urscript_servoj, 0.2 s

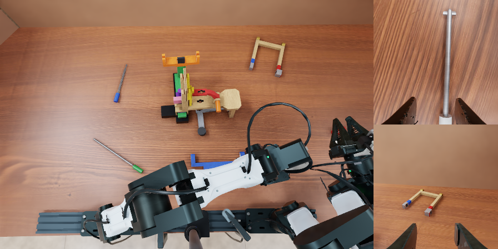R joints -61 71 13 53 -69 -4, 256 -391 203, 99 13 -4, 13 -99 -1, 35. L joints -72 124 90 -26 2 6, 165 -250 65, 13 -48 -87, -98 -22 -2, 35. Camera 62 30 787, 31 0 -95, -1 -100 0
servoj([-1.0716, 1.2308, 0.2229, 0.9201, -1.2070, -0.0719]) # right
rq_move(160) # right
servoj([-1.2573, 2.1622, 1.5719, -0.4600, 0.0328, 0.1115]) # left
rq_move(161) # left

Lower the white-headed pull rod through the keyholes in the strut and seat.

servoj([-1.0716, 1.2308, 0.2229, 0.9192, -1.2070, -0.0719]) # right
rq_move(158) # right
servoj([-1.2691, 2.1670, 1.5913, -0.4800, 0.0504, 0.1091]) # left
rq_move(158) # left
